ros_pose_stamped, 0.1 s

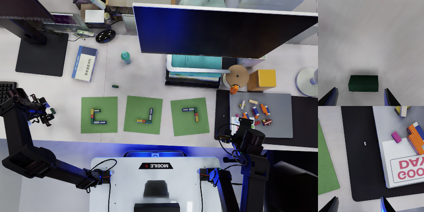R 225 -354 142, 41 -9 -91, -20 -98 1, 44. L 339 536 31, 0 -1 -100, 87 48 -1, 48. Camera 273 4 958, 9 -3 -100, -1 -100 3
right_pose: {position: {x: 0.2251, y: -0.3543, z: 0.1419}, orientation: {x: 0.972, y: -0.098, z: 0.211, w: 0.027}}
right_gripper: {position: 0.0437}
left_pose: {position: {x: 0.3392, y: 0.5362, z: 0.0315}, orientation: {x: 0.508, y: 0.862, z: -0.005, w: 0.003}}
left_gripper: {position: 0.0479}

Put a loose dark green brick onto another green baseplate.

right_pose: {position: {x: 0.2251, y: -0.3541, z: 0.1420}, orientation: {x: 0.972, y: -0.097, z: 0.211, w: 0.027}}
right_gripper: {position: 0.0439}
left_pose: {position: {x: 0.3412, y: 0.5364, z: 0.0181}, orientation: {x: 0.508, y: 0.861, z: -0.003, w: 0.005}}
left_gripper: {position: 0.0485}
